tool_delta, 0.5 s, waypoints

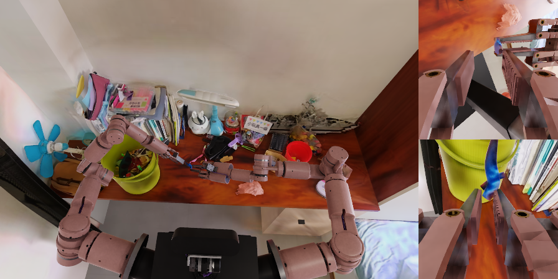R -73 1038 488, -83 45 34, 32 -11 94, 12. L -141 989 504, 60 79 -9, 72 -59 -36, 29. Camera 1301, 0 85 53, 100 0 0

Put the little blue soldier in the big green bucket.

R500500500500500500495 L497514525499499501501
